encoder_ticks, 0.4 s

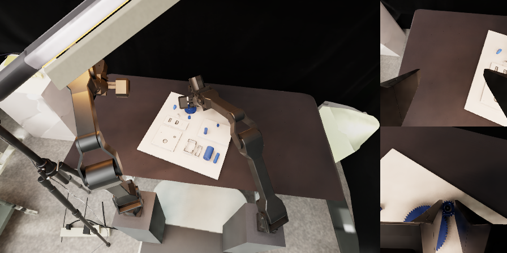R joints 33 143 117 -25 9 12, 541 66 40, 61 20 -77, 31 -95 0, 12. L joints 26 84 93 -65 11 16, 335 378 284, 58 7 -81, 12 -99 0, 79. Camera -165 42 848, 56 3 -83, 11 -99 3
2422,3674,3379,1761,2155,2182,12,2347,3003,3112,1306,2173,2229,79

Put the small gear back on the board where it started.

2417,3620,3353,1735,2146,2170,0,2347,3003,3112,1306,2173,2229,80
